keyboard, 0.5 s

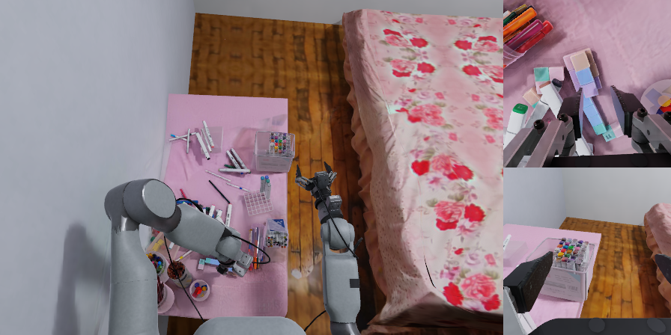R 217 1054 585, -13 26 96, 99 -1 14, 100. L -90 1263 252, -6 100 -3, -51 -5 -86, 28. Camera 1336, 0 88 47, 100 0 0

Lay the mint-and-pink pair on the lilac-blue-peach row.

L> a34 f2 s6 k6 e25 l4
